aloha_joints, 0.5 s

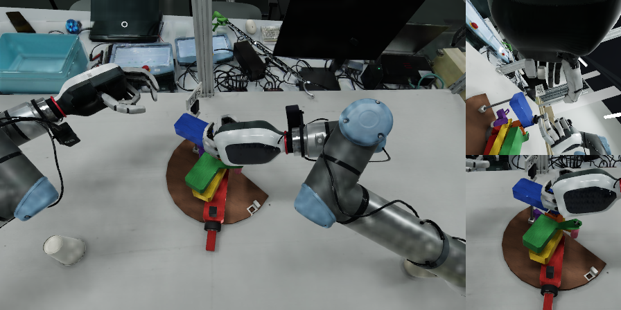R joints 47 -53 106 -202 -122 -193, 595 -55 268, 68 21 -71, -29 96 0, 65, tips -29 97 197, -28 176 197, -52 159 185, -19 106 114, -62 116 85. L joints -53 -117 -101 5 95 29, 631 133 366, -32 -87 37, -93 37 7, 59, tips -66 -93 182, -64 -171 185, -84 -159 173, -37 -102 119, -79 -117 77. Camera 186 -29 844, 50 -7 -86, -6 -100 5
[-0.920, -2.039, -1.771, 0.089, 1.656, 0.506, 0.56, -0.066, -0.093, 0.182, -0.064, -0.171, 0.185, -0.084, -0.159, 0.173, -0.037, -0.102, 0.119, -0.079, -0.117, 0.077, 0.813, -0.921, 1.850, -3.526, -2.132, -3.367, 0.62, -0.029, 0.097, 0.197, -0.028, 0.176, 0.197, -0.052, 0.159, 0.185, -0.019, 0.106, 0.114, -0.062, 0.116, 0.085]

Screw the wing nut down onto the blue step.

[-0.920, -2.039, -1.771, 0.089, 1.656, 0.506, 0.58, -0.066, -0.094, 0.181, -0.064, -0.170, 0.185, -0.084, -0.159, 0.173, -0.037, -0.102, 0.119, -0.079, -0.117, 0.077, 0.815, -0.921, 1.850, -3.525, -2.138, -3.364, 0.67, -0.029, 0.097, 0.197, -0.028, 0.176, 0.197, -0.052, 0.159, 0.185, -0.018, 0.106, 0.114, -0.062, 0.116, 0.085]
